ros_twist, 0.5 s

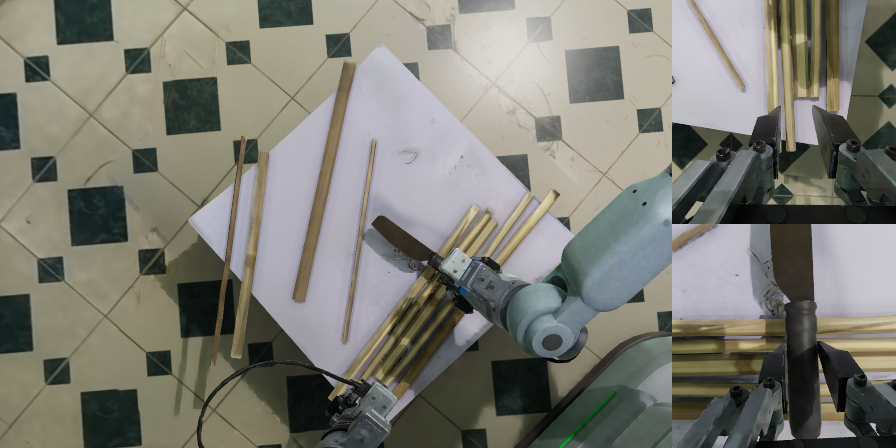R 400 -24 52, 35 5 -94, 16 -99 0, 25. L 366 208 130, 3 -34 -94, -99 -11 0, 24. Camera 555 93 1407, 3 -3 -100, -71 -70 0

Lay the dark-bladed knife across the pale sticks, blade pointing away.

right_twist: {linear: {x: -0.012, y: 0.015, z: -0.024}, angular: {x: -0.01, y: 0.00, z: -0.05}}
right_gripper: {position: 0.000}
left_twist: {linear: {x: 0.000, y: 0.000, z: 0.000}, angular: {x: 0.00, y: 0.00, z: 0.00}}
left_gripper: {position: 0.023}
